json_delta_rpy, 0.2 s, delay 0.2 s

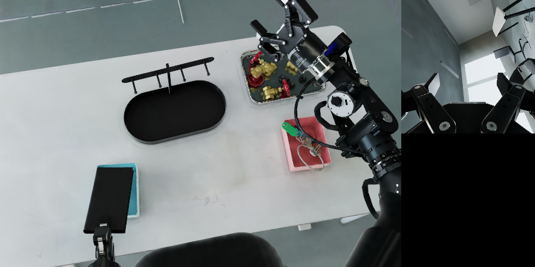R 596 -253 402, 85 51 12, -12 41 -90, 87. L 246 173 172, 88 -5 -47, 46 -7 88, 15. Camera 83 -16 1194, 31 -6 -95, -20 -98 0

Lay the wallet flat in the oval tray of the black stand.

{"left": {"position": {"x": 16.4, "y": -13.7, "z": -2.3}, "rotation": {"roll": -0.1, "pitch": 0.2, "yaw": -7.1}, "grip": 0.00}}
